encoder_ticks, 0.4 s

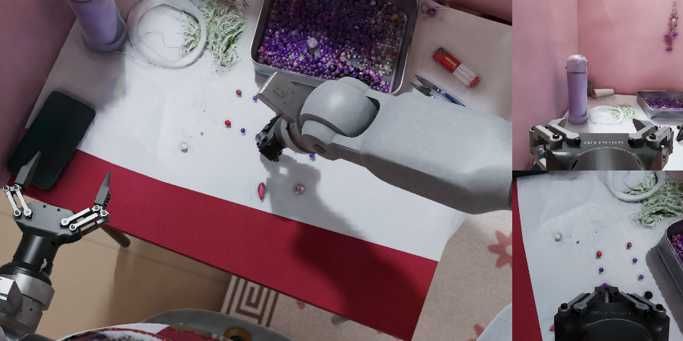R joints 28 68 -95 99 92 -34 2, 429 41 14, 12 38 -92, 95 -32 -1, 6. L joints 147 -73 -35 -142 -13 -14 -16, 276 267 156, 97 5 -22, 5 -100 0, 102. Camera 86 -59 1147, 24 8 -97, 30 -95 0
2367,2821,966,3175,3093,1660,2072,6,3724,1222,1649,433,1904,1883,1865,102

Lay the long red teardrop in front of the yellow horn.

2396,2847,928,3172,3121,1687,2074,18,3724,1222,1649,433,1904,1883,1865,102
